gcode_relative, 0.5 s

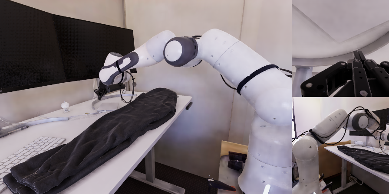R 890 -148 57, 57 -5 -82, 8 100 -1, 3. Camera 148 534 297, 47 -85 -25, -88 -47 -4

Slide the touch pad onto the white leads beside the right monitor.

G91 G1 X7.9 Y-5.0 Z-6.2 A0.0 B-0.6 C0.1 S18.0
